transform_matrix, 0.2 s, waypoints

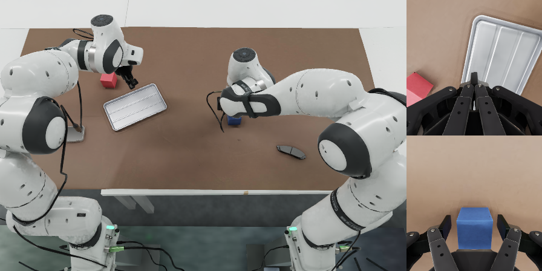R 451 -131 37, 1 0 -100, 7 -100 0, 74. L 553 287 71, -2 -5 -100, -77 -64 5, 0. Camera -154 -19 1092, 43 1 -90, 0 -100 -1
right matrix: 0.997 0.073 0.008 0.451 0.072 -0.997 0.004 -0.131 0.008 -0.003 -1.000 0.037; gripper: 0.074
left matrix: 0.642 -0.767 -0.021 0.553 -0.766 -0.640 -0.049 0.287 0.025 0.048 -0.999 0.071; gripper: 0.000

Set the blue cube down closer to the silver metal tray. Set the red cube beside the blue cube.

right matrix: 0.997 0.072 0.008 0.449 0.072 -0.997 0.003 -0.132 0.008 -0.002 -1.000 0.045
left matrix: 0.644 -0.765 -0.022 0.553 -0.765 -0.642 -0.049 0.288 0.023 0.048 -0.999 0.078
